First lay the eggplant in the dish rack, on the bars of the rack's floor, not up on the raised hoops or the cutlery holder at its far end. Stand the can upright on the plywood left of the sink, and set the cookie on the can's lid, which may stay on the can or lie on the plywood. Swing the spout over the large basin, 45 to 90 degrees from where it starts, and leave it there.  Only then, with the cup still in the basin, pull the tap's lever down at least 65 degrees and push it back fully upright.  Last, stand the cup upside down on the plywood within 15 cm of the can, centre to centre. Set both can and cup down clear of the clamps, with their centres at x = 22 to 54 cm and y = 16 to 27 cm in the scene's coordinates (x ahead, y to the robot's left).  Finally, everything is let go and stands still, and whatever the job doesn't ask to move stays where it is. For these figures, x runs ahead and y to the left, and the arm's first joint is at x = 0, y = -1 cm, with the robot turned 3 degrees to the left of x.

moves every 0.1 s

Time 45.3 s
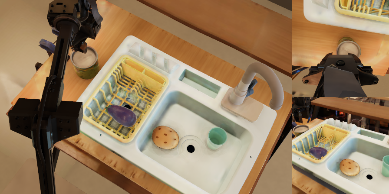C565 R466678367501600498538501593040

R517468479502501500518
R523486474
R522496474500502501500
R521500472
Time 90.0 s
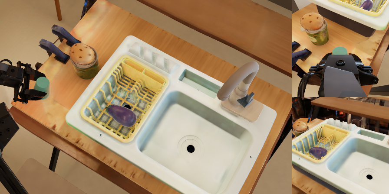C565 R440691344582557506493500600035

R498508498499500481490
R499509499500500480490
R499511499499500484490
R499513498498500489490
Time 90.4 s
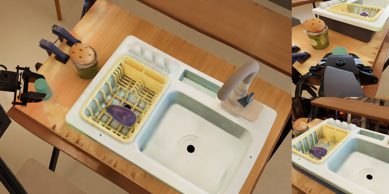C565 R440693344593537507493500600035

R500509498498500494490
R500505499499500497516
R500503500499500498516
R500503499499500499512
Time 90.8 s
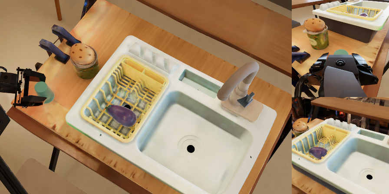C565 R440694344594534506493500600049

R500503499
R500504499
R500503499
hold
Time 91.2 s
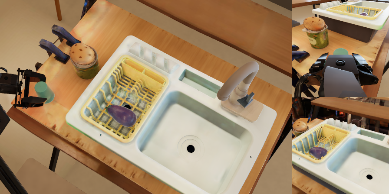C565 R440695344594533506493501600050

hold
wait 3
R489497498
R479494497499500501500
R475485497
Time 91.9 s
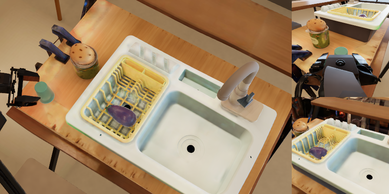C565 R436692344595532507492500600050

R478478498500499502500
R489468496
R499460495500500500500
R502471496
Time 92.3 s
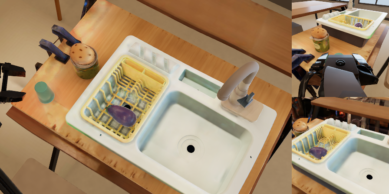C565 R432682342595532506493502600050

R501488499
R500497500
R500498500
hold
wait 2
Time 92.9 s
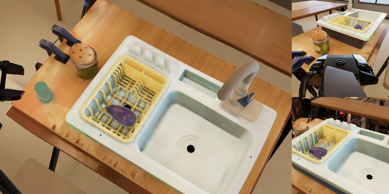C565 R432680342594532506493501600050

hold
hold
hold
hold
